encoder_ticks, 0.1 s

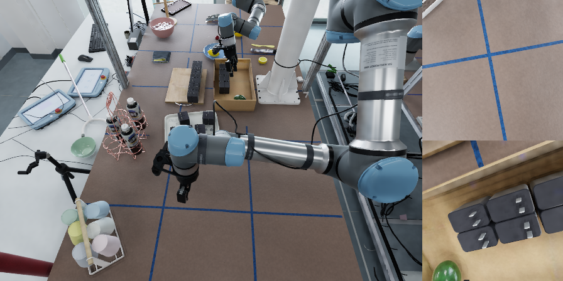R joints 24 -54 103 -85 122 96, 280 -15 117, -22 27 -94, -35 -92 -18, 74. L joints -91 -86 -101 -86 -138 9, 468 798 255, 4 -3 -100, -20 -98 2, 88. Camera 373 1117 1008, 2 -57 -82, -100 -4 0
2318,1430,3225,1086,3431,3137,74,1009,1066,895,1066,477,2156,88

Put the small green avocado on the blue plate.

2268,1531,3113,1174,3441,3216,75,1009,1066,895,1066,477,2156,88
